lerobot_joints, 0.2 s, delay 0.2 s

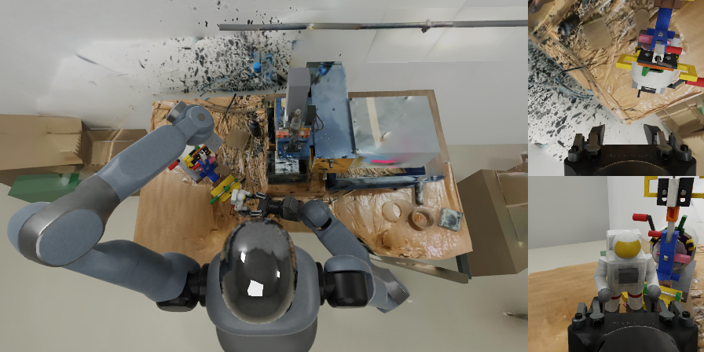R joints -65 55 3 130 15 -33 -37, 299 82 177, 25 89 -39, 96 -28 -2, 52. L joints 73 68 -56 -111 -32 13 55, 507 235 425, 52 27 -81, -72 65 -25, 55. Camera -16 -15 1283, 36 1 -93, -1 -100 -1
{"right_j1.pos": -65.2, "right_j2.pos": 55.2, "right_j3.pos": 2.9, "right_j4.pos": 129.6, "right_j5.pos": 14.9, "right_j6.pos": -32.5, "right_j7.pos": -36.8, "right_grip.pos": 51, "left_j1.pos": 72.5, "left_j2.pos": 67.6, "left_j3.pos": -56.0, "left_j4.pos": -111.2, "left_j5.pos": -32.1, "left_j6.pos": 13.2, "left_j7.pos": 54.8, "left_grip.pos": 53}

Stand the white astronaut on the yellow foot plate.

{"right_j1.pos": -61.2, "right_j2.pos": 56.9, "right_j3.pos": -0.1, "right_j4.pos": 130.5, "right_j5.pos": 16.1, "right_j6.pos": -36.7, "right_j7.pos": -32.1, "right_grip.pos": 31, "left_j1.pos": 73.4, "left_j2.pos": 67.8, "left_j3.pos": -57.0, "left_j4.pos": -110.4, "left_j5.pos": -35.0, "left_j6.pos": 12.9, "left_j7.pos": 57.0, "left_grip.pos": 54}
